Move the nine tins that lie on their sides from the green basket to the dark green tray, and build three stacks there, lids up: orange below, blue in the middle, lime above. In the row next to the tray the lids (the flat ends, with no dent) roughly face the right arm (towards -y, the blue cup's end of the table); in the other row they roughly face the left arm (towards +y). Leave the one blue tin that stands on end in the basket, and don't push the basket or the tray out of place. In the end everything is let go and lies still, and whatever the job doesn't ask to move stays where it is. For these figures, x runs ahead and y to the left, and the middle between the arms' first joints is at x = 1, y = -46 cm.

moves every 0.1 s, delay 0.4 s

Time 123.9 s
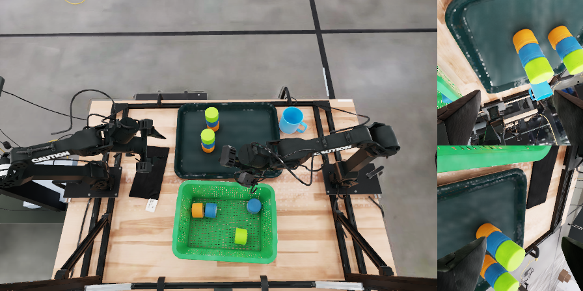C566 R501712327433569526427432494062 L449713345568569523501468595061

R478514473522480494500
R480515473521481494500
R481515473521482494500
R483516474520484494500
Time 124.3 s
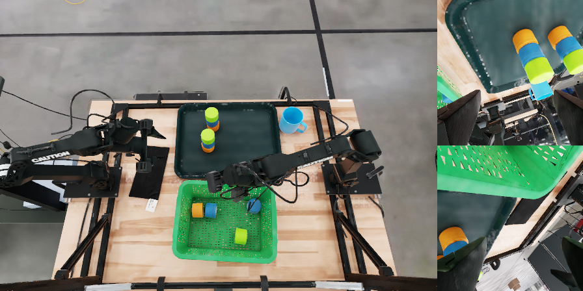C566 R492716318432568527428445458062 L449713345568569523501468595061

R486515475518485495500
R488514476517485495500
R489514478516486495500
R491513480515488496500
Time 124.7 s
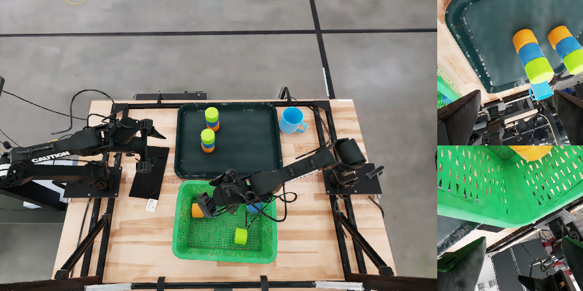C566 R483723306430566527443471423062 L449713345568569523501468595061

R492513482513490497500
R494511484511491497500
R495509487510492497500
R496508490508494498500
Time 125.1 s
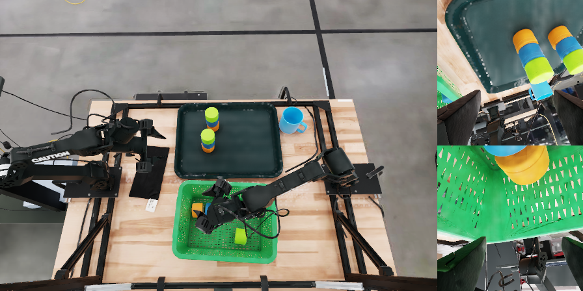C566 R478728297428564527459493409062 L449713345568569523501468595061

R498506493505496499500
R499503496503498499500
R499502499
hold
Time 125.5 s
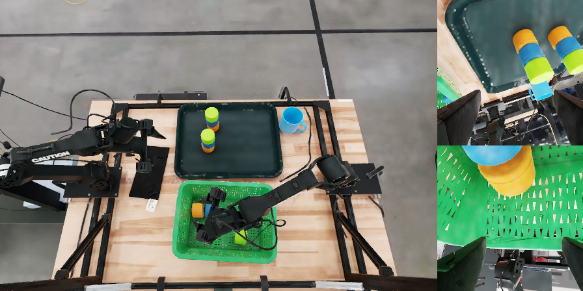C566 R476732291427563527471508405062 L449713345568569523501468595061

hold
hold
hold
R500504501502497494500
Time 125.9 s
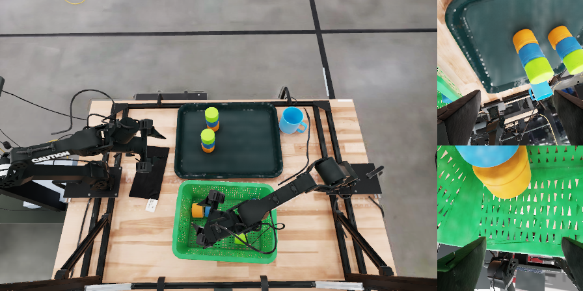C566 R475733289427562528474511404062 L449713345568569523501468595061

R499508501505494489500
R499510503506493487500
R500510501506493486500
R500509502506493486500
R500509503506493486500
R500509502506493487500
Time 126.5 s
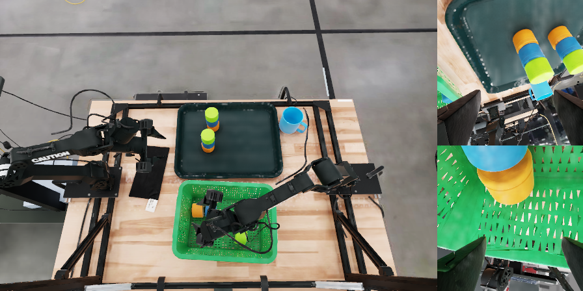C566 R475735290432568527480517404062 L449713345568569523501468595061

R501509502506493487500
R500512504503496492500
R500514505501498497500
R500516505
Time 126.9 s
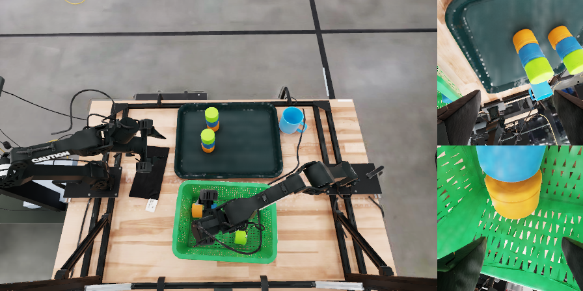C566 R475739290443578527493528404062 L449713345568569523501468595061

R500512504
R501511503
R501513504
R500511504
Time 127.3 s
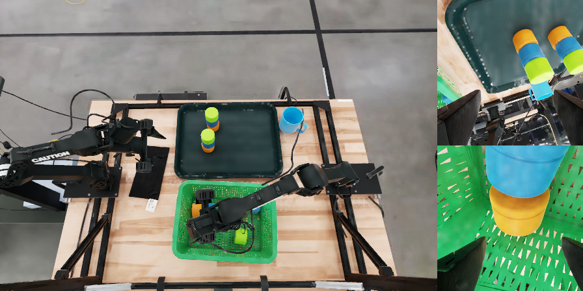C566 R475743292449582527501532405062 L449713345568569523501468595061

R500507503
R500503499
R500501495
R500500493
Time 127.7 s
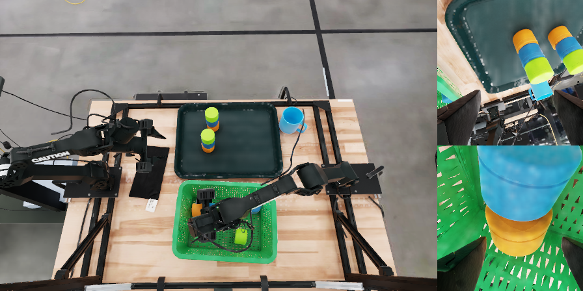C566 R475748293449582527501532405062 L449713345568569523501468595061

R501501493
R500501495
R500501495
R499500501
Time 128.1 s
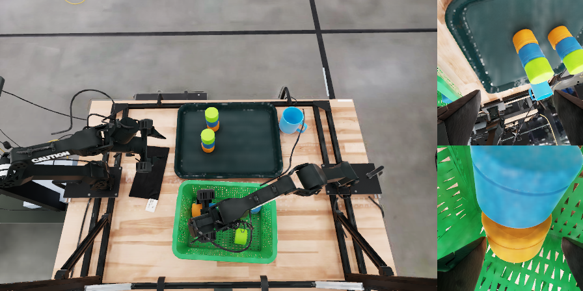C566 R475749293449582527502532405062 L449713345568569523501468595061

R501502506
R501507507
R500510505
R500509503
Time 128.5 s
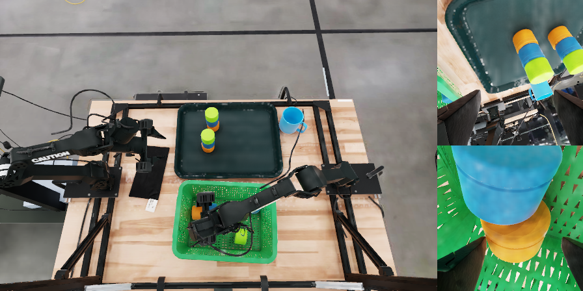C566 R475749291449582527502532405062 L449713345568569523501468595061

R501507502
R501504500500500500476
R501502501500500500476
R501501500500500500485
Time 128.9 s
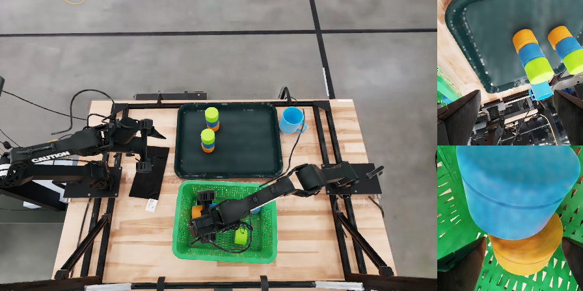C566 R475751293449582527501532405062 L449713345568569523501468595061

R500501500500500500488
R500500500500500499488
R501501500500500499488
R500495498
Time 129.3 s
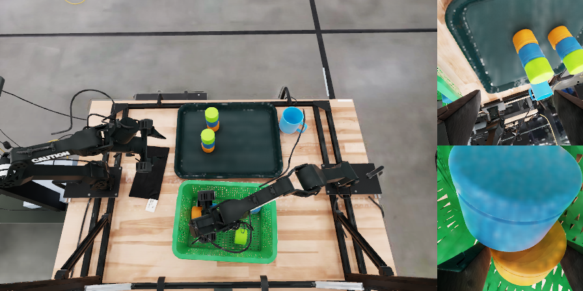C566 R476753293449582527501532405051 L449713345568569523501468595061

R500490497
R500485496
R500485496
R500485495
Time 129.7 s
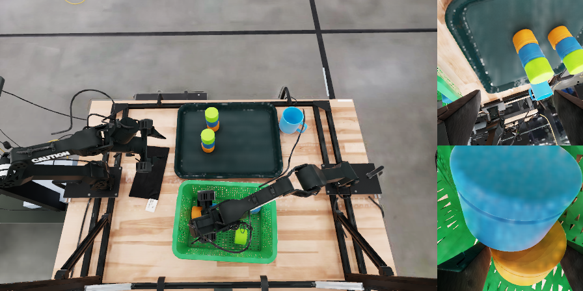C566 R476753293449582527501532405051 L449713345568569523501468595061

R499484495
R500484495
R500486496
R500486495
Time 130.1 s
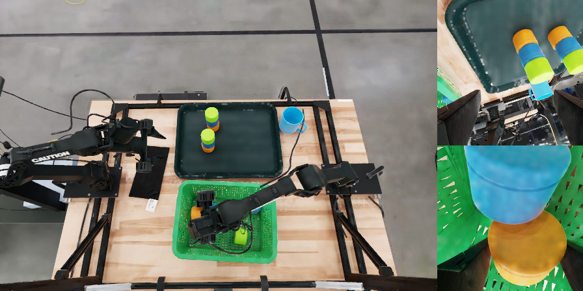C566 R476748292450582527502532405051 L449713345568569523501468595061

R500486495
R500487496495505504490
R500486496491510507490
R500486496488512508490
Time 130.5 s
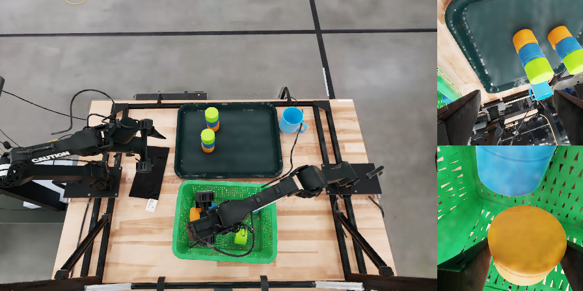C566 R475742290449582527502532405051 L449713345568569523501468595061

R500485497488512509490
R501485499488512509490
R502484500488512509490
R501484501488512508490
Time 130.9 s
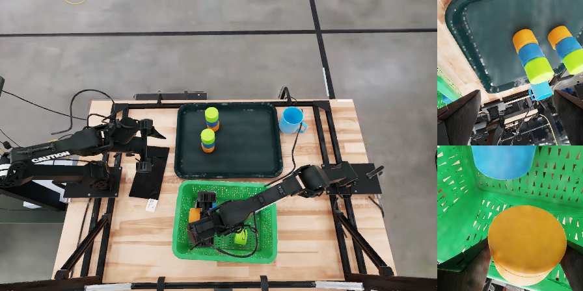C566 R475737288447581525491525403051 L449713345568569523501468595061

R501485501489512508490
R502485502489511508490
R502485503488511509490
R502485504488512509490
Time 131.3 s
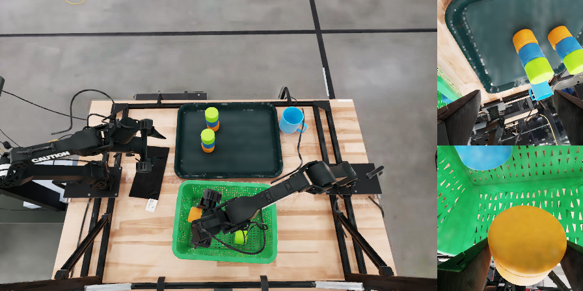C566 R475731287441578522473507404051 L449713345568569523501468595061

R502485505488512509490
R503486506488512508490
R503486507488512509490
R503487507488512508490
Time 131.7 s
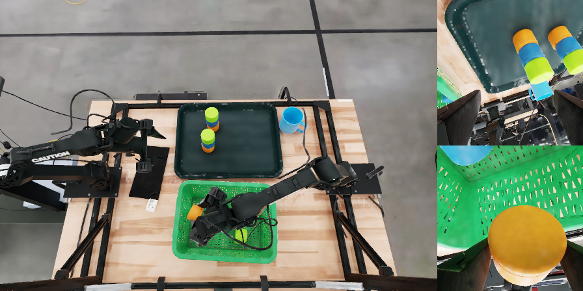C566 R476725288436574521458488410051 L449713345568569523501468595061

R503487507489512508490
R502492505493507505490
R501497502498502502490
hold
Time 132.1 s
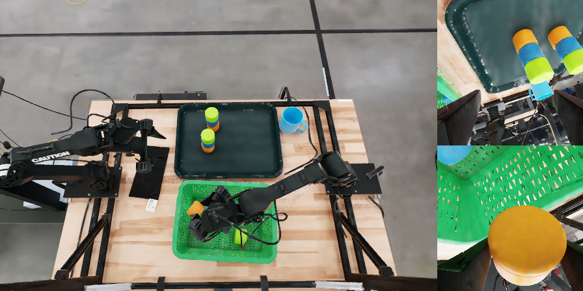C566 R477720290430569521446469422051 L449713345568569523501468595061

hold
hold
R500500501499501500490
R500500506497503500490
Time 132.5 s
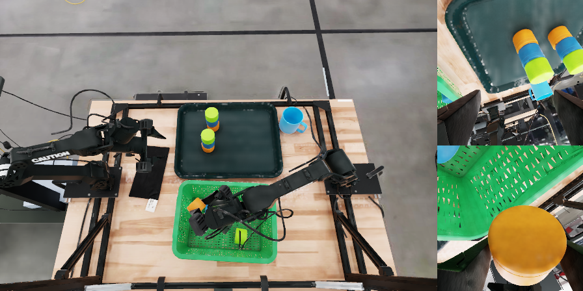C566 R477717292428566522442460429051 L449713345568569523501468595061

R500501510495505501490
R501502516492508501490
R502503520489511502490
R503503526486513502490
R504505531484516503490
R506505534483518503490
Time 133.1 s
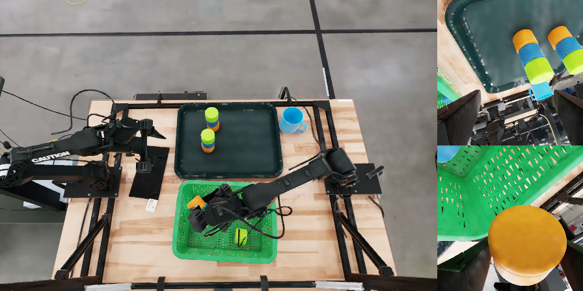C566 R478717294429567522439456434051 L449713345568569523501468595061

R507506536481519504490
R509506538479521505490
R511507540478523505490
R514507542478524505490
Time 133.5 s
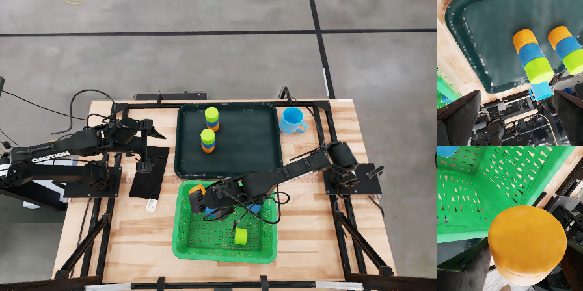C566 R479719305431569523429444457051 L449713345568569523501468595061

R516507541477525506490
R518508542476526507490
R521509540476526507490
R522508539476527507490
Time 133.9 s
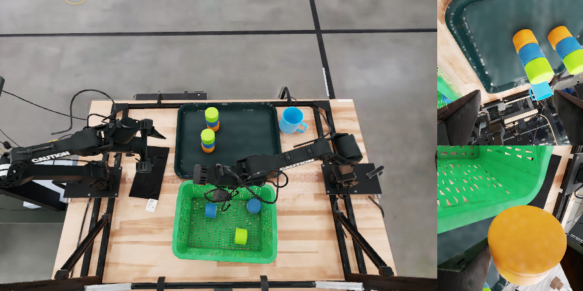C566 R483721320434571525426433498051 L449713345568569523501468595061

R523508537476527508490
R525509536476527508490
R526509534476527508490
R526508531477526508490
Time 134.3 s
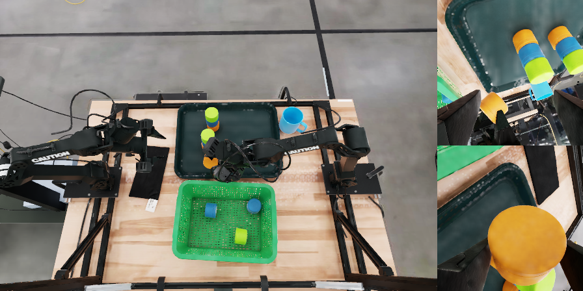C566 R489723335437573526438432540051 L449713345568569523501468595061

R526509528478525508490
R526508526480525509490
R526508523481524508490
R524508520482522508490
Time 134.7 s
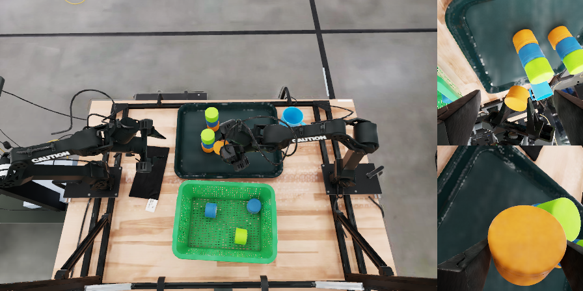C566 R500726351440575526473450582051 L449713345568569523501468595061

R523507518483520507490
R520507514484518507490
R518505512487516506490
R516505510489513505490
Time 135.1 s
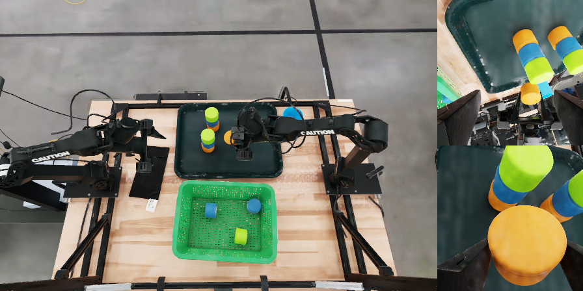C566 R508729360441576527505470595051 L449713345568569523501468595061

R512504508491510504490
R509503505494508503490
R505501502497505502490
hold
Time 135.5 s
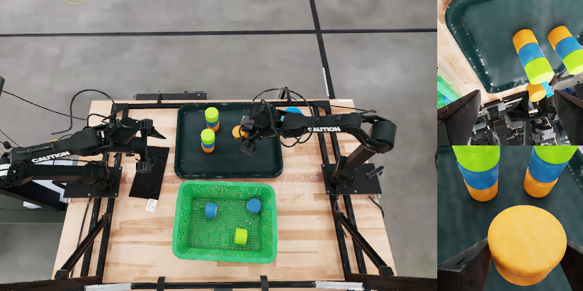C566 R517731366441576527532492594051 L449713345568569523501468595061

hold
hold
hold
hold
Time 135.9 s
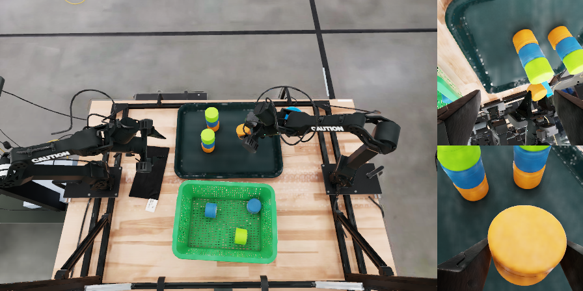C566 R520732368441576527543501590051 L449713345568569523501468595061

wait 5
R495502503500500502490
R490505505501500503490
R487507506502500504490
R491505504502500503490
R493506503502500503490
R492508505502500504490
R490511505502500504490
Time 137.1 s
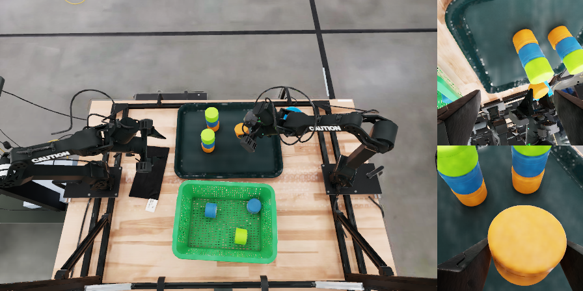C566 R518733370438574528543502590051 L449713345568569523501468595061

R493507503501500503490
R494507502501500503490
R493511502502500504490
R493513503502500504490
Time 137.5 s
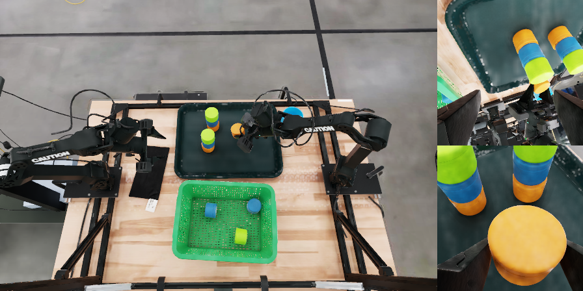C566 R514736372435569530543502590051 L449713345568569523501468595061

R495508502501500503490
R497509502502500503490
R496512502502500504490
R496515502502500504490
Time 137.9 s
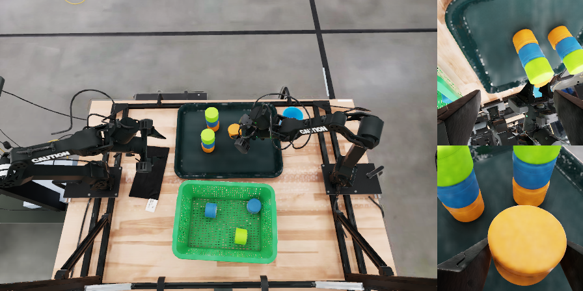C566 R511739373431565531543502590051 L449713345568569523501468595061

R497509502501500503490
R498509501501500502490
R499513500501500502490
R500516500501500502490
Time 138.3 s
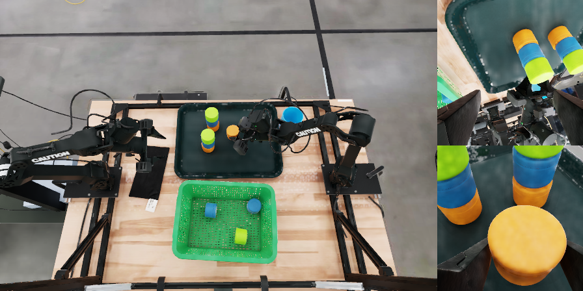C566 R510744374428561533543502590051 L449713345568569523501468595061

R500511500
R499508500
R500508500
R500508500
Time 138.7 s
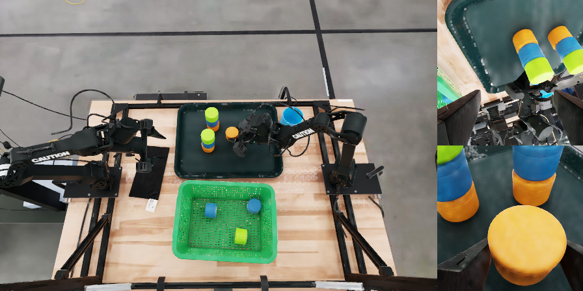C566 R509748374426558534543502590051 L449713345568569523501468595061

R500506500
R500504499500500500514
R501502499500500500512
R501501500500500500509
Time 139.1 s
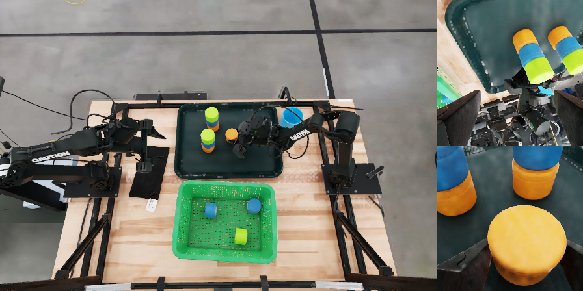C566 R509751374425557534543502590051 L449713345568569523501468595061

hold
hold
hold
R500494500499500499500
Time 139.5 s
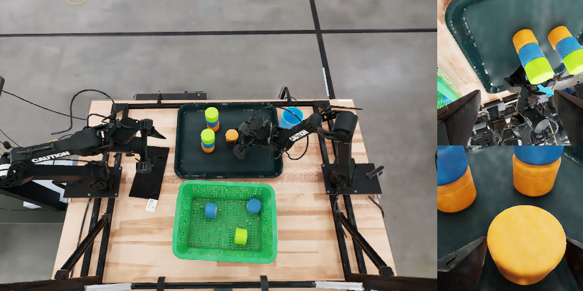C566 R509753374425557534543502590061 L449713345568569523501468595061

R501489499499500497500
R500486500499500497500
R502487499498500495500
R503486499496500493500
R503487498496500492500
R505488497496500492500
